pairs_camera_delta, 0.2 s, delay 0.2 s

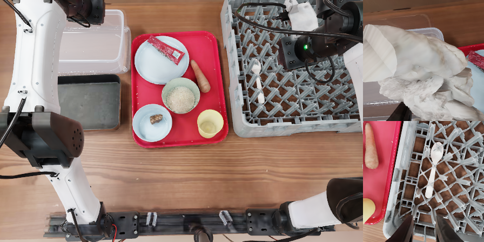R 245 -149 596, -10 -5 99, 97 -24 8, 19. L -227 -281 653, 2 -26 97, 99 10 1, 30. Camera 783, 0 -30 -95

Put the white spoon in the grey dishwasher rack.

R: position x=-7 y=+7 z=-28 rotation rx=+3.4 ry=-1.4 rz=-1.8 grip=+1 | L: position x=-58 y=-2 z=+53 rotation rx=-1.6 ry=-0.8 rz=-2.8 grip=-30
